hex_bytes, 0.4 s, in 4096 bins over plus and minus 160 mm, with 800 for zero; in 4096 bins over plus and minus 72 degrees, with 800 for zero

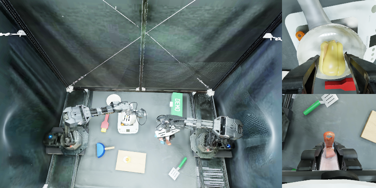R 204 1115 195, 12 93 -36, -96 1 -28, 22. L -71 1201 379, 0 100 0, -10 0 -99, 44. Camera 1263, 2 90 43, 100 -3 0

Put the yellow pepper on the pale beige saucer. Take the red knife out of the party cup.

9527F94B4800800800FFF7FF7FB5C58007FD7F9FFF
